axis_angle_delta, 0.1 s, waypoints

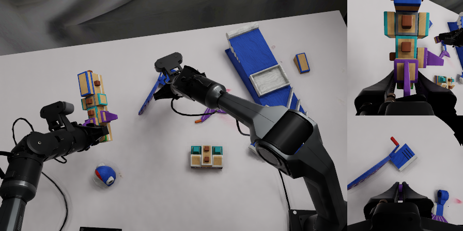R 442 33 92, 47 19 -86, 33 -94 -2, 5. L 282 251 180, 50 -33 -80, -2 -93 37, 31. Camera -4 -1 843, 42 6 -91, -8 -99 -10

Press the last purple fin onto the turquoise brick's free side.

right position: 0.5 -4.3 3.1; rotation: -0.18 0.39 -0.90 2.4; gripper: 0.0
left position: 0.0 0.0 0.0; rotation: 0.17 0.61 0.78 0.3; gripper: 0.0
